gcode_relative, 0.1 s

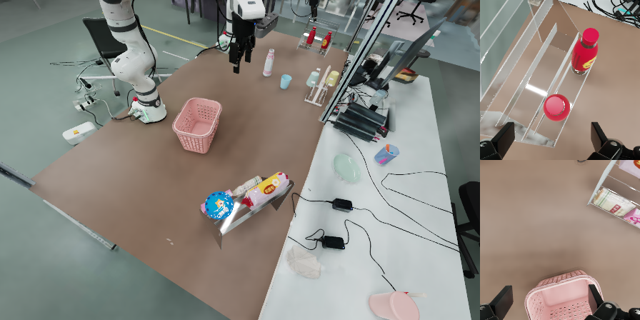R 567 -522 498, 7 0 -100, -2 -100 0, 88. L 595 908 265, 36 16 -92, 41 -91 0, 88. Camera 838 -1155 884, -20 54 -82, 89 44 8

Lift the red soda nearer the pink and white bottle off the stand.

T2 G91 G1 X0.7 Y-0.2 Z0.3
